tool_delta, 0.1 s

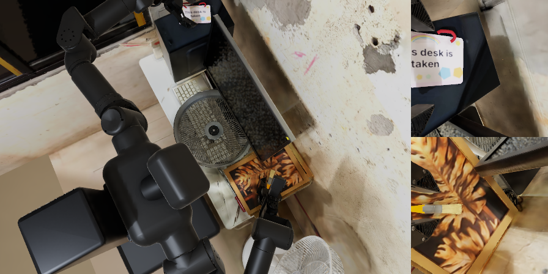R 283 1351 103, 19 82 55, 94 0 -33, 40. L -36 1122 763, 64 77 3, 5 0 -100, 102. Camera 1475, 0 98 22, 100 0 0

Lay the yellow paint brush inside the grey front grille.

R497501504500500500499 L500500500500500500501
